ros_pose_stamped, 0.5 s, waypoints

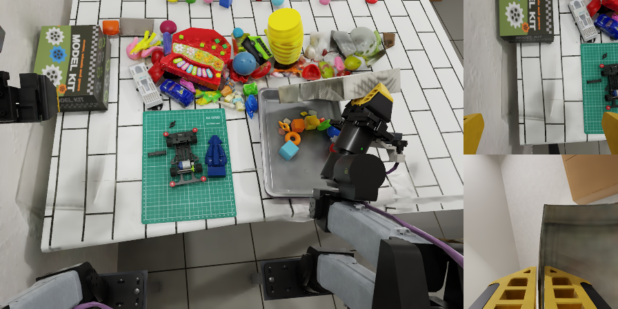R 307 -332 267, 80 -49 34, 50 23 -84, 2. L 274 275 305, 47 1 -88, 1 -100 -1, 93. Camera 11 -1 695, 39 -10 -92, -8 -99 8
right_pose: {position: {x: 0.3073, y: -0.3316, z: 0.2673}, orientation: {x: -0.156, y: 0.552, z: -0.602, w: 0.555}}
right_gripper: {position: 0.0022}
left_pose: {position: {x: 0.2736, y: 0.2750, z: 0.3054}, orientation: {x: -0.970, y: -0.005, z: -0.244, w: 0.005}}
left_gripper: {position: 0.0930}

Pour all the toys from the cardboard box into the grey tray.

right_pose: {position: {x: 0.3029, y: -0.3358, z: 0.2686}, orientation: {x: -0.132, y: 0.552, z: -0.602, w: 0.562}}
right_gripper: {position: 0.0012}
left_pose: {position: {x: 0.2735, y: 0.2749, z: 0.3054}, orientation: {x: -0.970, y: -0.005, z: -0.244, w: 0.004}}
